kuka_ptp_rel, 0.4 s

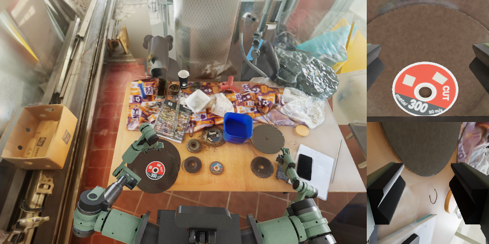R joints 89 -95 -46 -116 23 65 -107, 494 -551 74, 80 -14 -58, 57 -10 81, 40. L joints 41 93 -70 -95 -27 130 -64, 466 277 93, 6 1 -100, 23 -97 0, 74. Camera -99 43 1364, 53 3 -85, 4 -100 -1

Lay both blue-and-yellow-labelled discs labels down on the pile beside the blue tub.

R: PTP_REL {A1 -4.41, A2 0.07, A3 -1.37, A4 -1.89, A5 3.14, A6 -6.78, A7 0.98}
R: GRIP(39.7)
L: GRIP(75.4)
